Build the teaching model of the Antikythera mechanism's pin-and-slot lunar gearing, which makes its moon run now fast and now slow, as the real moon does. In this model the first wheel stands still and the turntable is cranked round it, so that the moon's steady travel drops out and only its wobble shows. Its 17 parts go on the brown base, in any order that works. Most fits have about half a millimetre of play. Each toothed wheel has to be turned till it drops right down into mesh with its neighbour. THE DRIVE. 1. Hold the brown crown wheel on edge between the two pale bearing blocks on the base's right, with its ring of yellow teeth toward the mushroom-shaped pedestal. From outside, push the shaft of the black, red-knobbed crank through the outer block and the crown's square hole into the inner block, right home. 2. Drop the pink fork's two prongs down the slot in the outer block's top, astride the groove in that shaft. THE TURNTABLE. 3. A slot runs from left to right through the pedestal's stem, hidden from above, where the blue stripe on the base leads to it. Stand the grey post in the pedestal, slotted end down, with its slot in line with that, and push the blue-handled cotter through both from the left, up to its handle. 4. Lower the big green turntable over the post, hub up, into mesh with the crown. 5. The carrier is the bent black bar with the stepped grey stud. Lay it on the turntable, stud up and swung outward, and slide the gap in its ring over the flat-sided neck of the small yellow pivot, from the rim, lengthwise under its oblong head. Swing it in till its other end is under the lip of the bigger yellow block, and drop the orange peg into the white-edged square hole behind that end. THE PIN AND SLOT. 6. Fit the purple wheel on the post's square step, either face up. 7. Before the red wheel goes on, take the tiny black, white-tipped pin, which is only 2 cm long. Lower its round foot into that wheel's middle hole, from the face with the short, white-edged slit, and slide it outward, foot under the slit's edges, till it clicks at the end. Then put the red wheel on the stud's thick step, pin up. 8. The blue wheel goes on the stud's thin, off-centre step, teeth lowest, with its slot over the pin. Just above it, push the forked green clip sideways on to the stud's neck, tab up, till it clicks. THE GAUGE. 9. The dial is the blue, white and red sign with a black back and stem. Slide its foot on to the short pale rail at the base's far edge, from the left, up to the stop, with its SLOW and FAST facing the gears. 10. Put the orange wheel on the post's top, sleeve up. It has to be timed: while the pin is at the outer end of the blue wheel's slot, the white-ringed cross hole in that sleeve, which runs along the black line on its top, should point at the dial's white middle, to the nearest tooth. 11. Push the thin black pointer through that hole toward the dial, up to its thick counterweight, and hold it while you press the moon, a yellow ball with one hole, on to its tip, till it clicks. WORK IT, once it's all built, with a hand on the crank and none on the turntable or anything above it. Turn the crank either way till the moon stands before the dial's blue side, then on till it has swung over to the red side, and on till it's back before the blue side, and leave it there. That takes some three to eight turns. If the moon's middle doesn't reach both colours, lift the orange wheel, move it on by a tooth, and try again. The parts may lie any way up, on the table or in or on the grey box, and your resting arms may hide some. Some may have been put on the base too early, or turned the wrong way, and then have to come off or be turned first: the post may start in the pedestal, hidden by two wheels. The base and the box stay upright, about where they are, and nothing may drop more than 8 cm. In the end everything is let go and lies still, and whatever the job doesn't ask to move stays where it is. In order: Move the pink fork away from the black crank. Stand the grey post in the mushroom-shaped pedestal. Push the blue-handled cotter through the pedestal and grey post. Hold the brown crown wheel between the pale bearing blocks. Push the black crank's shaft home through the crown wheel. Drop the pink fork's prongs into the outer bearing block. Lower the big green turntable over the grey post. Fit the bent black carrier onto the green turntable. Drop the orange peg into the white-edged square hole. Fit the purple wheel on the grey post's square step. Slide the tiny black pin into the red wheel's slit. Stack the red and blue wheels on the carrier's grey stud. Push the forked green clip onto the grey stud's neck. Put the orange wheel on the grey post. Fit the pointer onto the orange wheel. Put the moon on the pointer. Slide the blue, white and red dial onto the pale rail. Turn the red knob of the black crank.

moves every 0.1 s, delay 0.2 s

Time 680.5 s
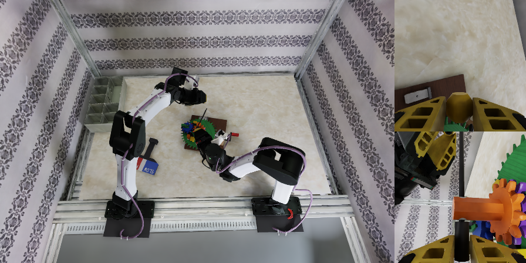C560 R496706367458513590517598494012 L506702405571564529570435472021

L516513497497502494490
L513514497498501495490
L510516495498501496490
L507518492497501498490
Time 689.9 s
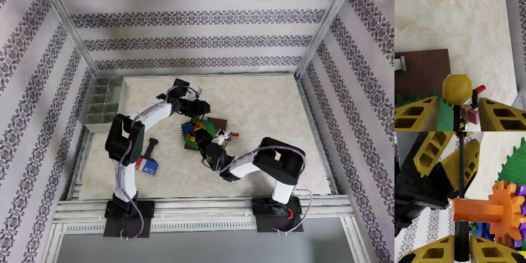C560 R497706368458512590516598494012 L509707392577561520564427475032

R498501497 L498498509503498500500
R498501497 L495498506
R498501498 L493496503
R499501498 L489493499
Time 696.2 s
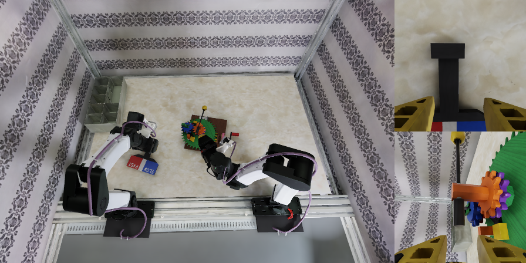C560 R501705359458512590517598494025 L442725356515594530595495468041

L489509497500499505500
L488510496500498505500
L490508498500498505500
L492507501500499505500
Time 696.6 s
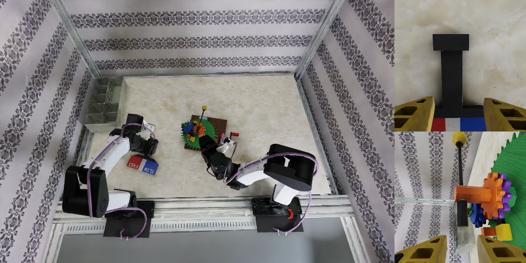C560 R501705358459512590516599494025 L441726354514594530595496468041

L493505503500499504500
L494505503500499504500
L494505503500499504500
L494505503500498504500
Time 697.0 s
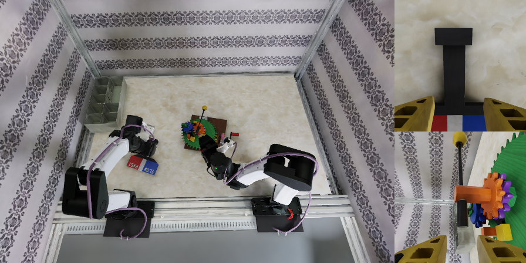C560 R501705358459512590516599494025 L440726354513595530595497468041

L495505502500499503500
L497505501
L498505499
L499505498
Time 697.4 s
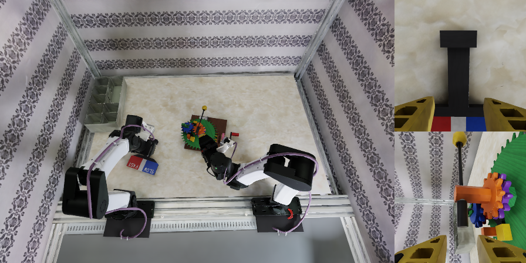C560 R501705358459512590516599494025 L439726355511594531595500468041

L500504498
L500502499
hold
hold
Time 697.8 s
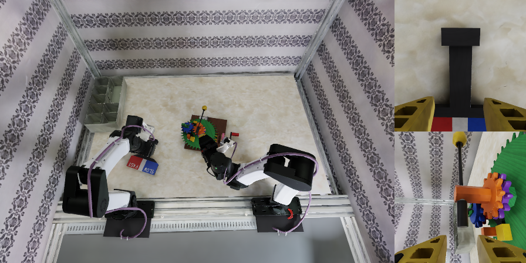C560 R501705358459512590516599494025 L439728354510595530595500469041

hold
L502508504
L503514508
L504518510501499499500
L504511508
L504507508
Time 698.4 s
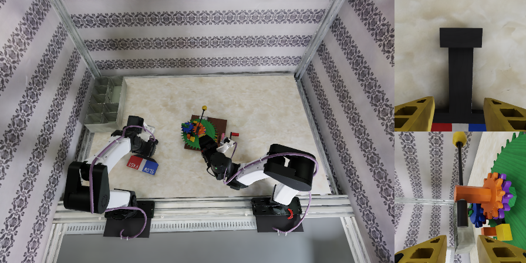C560 R501705358459512590516599494025 L439732355509595528595500469041

L504506507502500499500
L504508505
L503509503
L503506502500499499500
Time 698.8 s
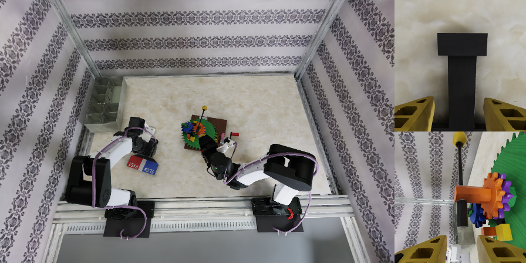C560 R501705358459512590516599494025 L439735357510595529595500468041

L503506503500499500500
L504507502
L504507502499499500500
L503504501
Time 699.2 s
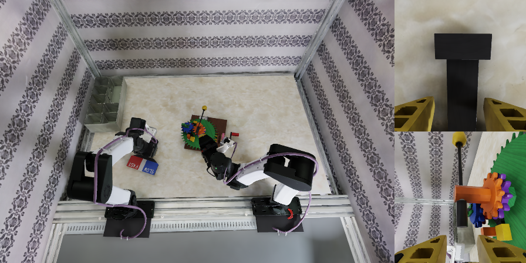C560 R501705358459512590516599494025 L439737357509595529595500468041

L503501501
L503499501
L503499501
L503499501
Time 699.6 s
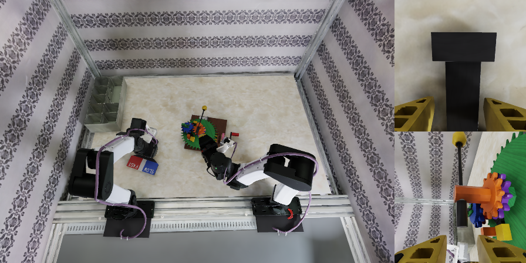C560 R501705358459512590516599494025 L439738357509596528595500469041

L503499501
L503499501
L502499501
hold
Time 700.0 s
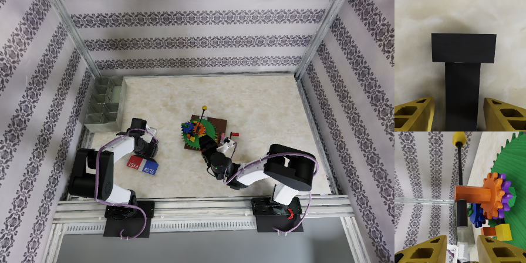C560 R501705358459512590516599494025 L439738357509595528595500470041

hold
hold
L501498502501501499480
L501498503501501499480
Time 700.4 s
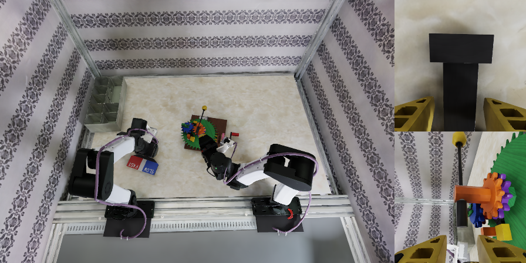C560 R501705358459512590516599494025 L440738357509595528595500470041

L501498503501501499489
L500498503
L500498503501501500488
L500498503501501500488
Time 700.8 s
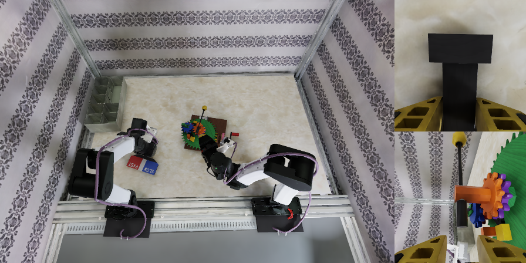C560 R501705358459512590516599494025 L440738357509595528595500470026

L500498503501501500489
L500498503
L501498503
L500492500500501500490
L500487497499501500490
L500478499
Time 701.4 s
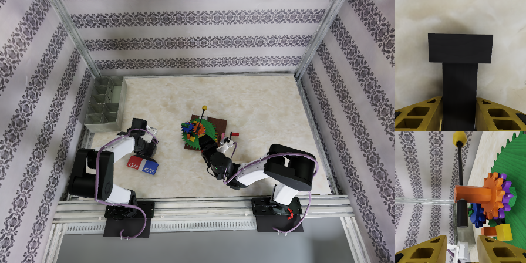C560 R501705358459512590516599494025 L440738357509595528595500470026

L500472498500500500490
L499476496
L499484492
L498493489
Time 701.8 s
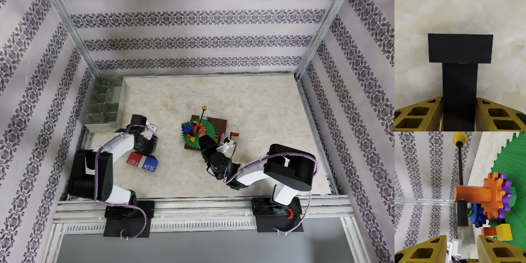C560 R501705358459512590516599494025 L440732361510594531595500469026

L498496489497500500490
L499495491
L499495492
L499495494
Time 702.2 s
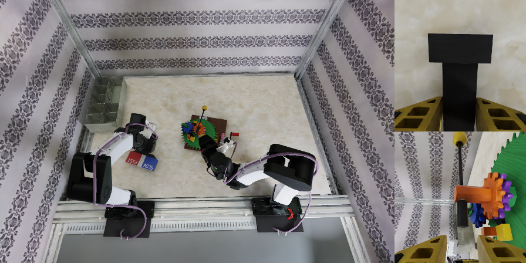C560 R501705358459512590516599494025 L440732359510595530595500469026

L500497496
L500498498
hold
hold
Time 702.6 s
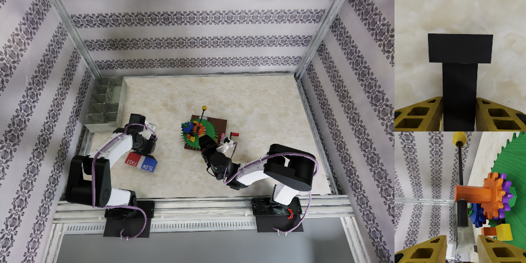C560 R501705358459512590516599494025 L440731358509595529595500469026

L501499502
L501499502
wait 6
L497499501499493498490
L494499500497486496490
L489499500496479494490
L486499499494474493490
